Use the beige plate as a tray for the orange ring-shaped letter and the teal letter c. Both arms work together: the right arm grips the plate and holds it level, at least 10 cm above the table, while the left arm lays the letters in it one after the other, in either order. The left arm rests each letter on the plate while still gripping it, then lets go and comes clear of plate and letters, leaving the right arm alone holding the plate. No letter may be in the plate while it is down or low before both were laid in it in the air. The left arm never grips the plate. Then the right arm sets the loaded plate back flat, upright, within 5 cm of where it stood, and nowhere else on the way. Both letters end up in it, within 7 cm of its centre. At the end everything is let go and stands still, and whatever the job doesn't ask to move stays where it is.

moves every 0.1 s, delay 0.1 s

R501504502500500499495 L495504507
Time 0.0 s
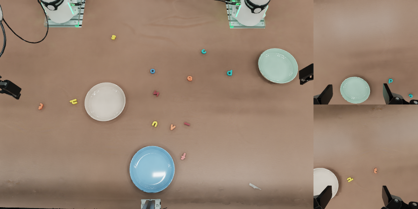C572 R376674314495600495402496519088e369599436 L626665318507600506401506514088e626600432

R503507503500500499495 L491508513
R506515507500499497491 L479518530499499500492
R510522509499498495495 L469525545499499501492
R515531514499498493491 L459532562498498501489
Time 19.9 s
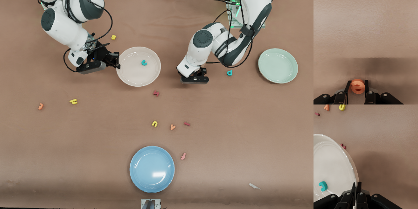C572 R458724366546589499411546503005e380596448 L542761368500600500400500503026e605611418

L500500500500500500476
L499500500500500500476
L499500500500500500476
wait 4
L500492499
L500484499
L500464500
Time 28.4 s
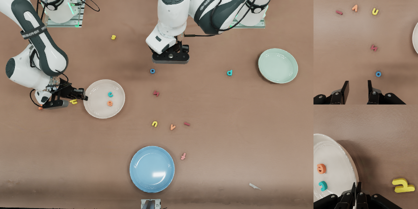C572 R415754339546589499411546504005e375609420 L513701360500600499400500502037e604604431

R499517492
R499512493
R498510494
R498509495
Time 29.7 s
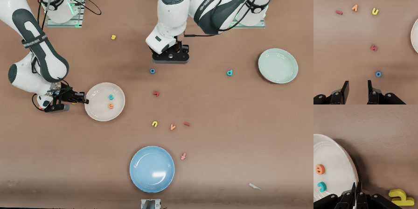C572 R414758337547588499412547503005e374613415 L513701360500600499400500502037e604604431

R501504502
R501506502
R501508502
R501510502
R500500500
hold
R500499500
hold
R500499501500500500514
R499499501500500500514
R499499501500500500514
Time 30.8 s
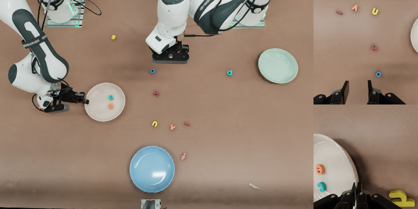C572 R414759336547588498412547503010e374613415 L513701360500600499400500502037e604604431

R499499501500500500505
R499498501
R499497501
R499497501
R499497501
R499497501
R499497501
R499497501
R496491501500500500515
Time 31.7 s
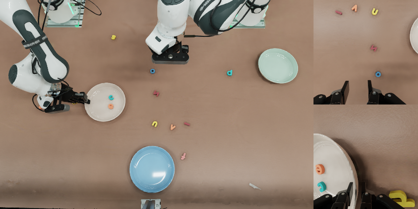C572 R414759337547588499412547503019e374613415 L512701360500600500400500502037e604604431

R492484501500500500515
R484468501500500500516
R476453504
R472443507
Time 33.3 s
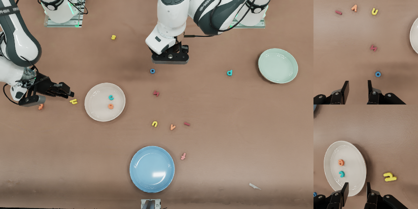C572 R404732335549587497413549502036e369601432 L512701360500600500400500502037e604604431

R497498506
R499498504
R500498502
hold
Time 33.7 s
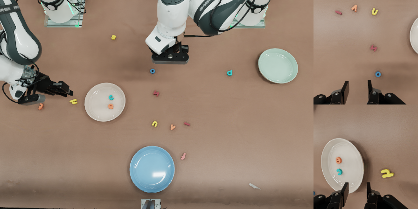C572 R402731337547588498412547503036e369601432 L512701360500600500400500502037e604604431

hold
hold
hold
hold
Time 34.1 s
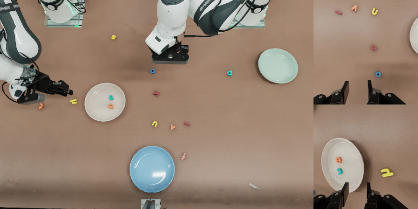C572 R402731337547588498412547503036e369600433 L512701360500600500400500502037e604604431

hold
hold
hold
hold
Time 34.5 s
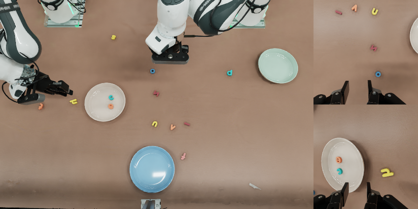C572 R402731337547588498412547503036e369600433 L512701360500600500400500502037e604604431

hold
hold
hold
hold
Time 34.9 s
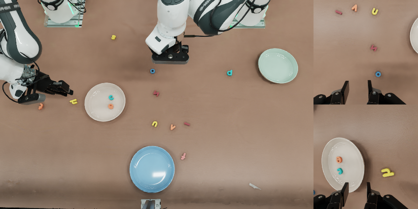C572 R403731337547588498412547502036e369600433 L512701360500600500400500502037e604604431

hold
hold
hold
hold
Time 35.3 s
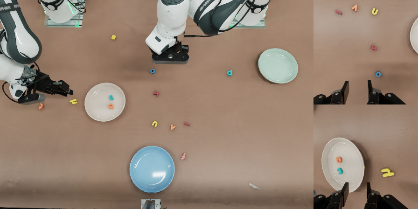C572 R403731337547588498412547502036e369600433 L512701360500600500400500502037e604604431

done
